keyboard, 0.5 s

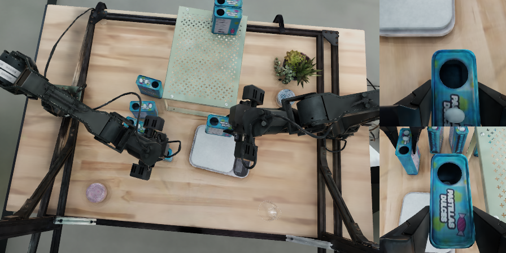R 114 774 170, -62 77 13, 17 -2 98, 36. L -82 915 109, 48 87 -10, -23 1 -97, 35. Camera 1010, 1 98 21, 100 -1 0

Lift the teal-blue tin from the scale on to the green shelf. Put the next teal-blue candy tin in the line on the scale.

R> d2 r17 w23 x12 L> d19 r8 s1 q1 x11
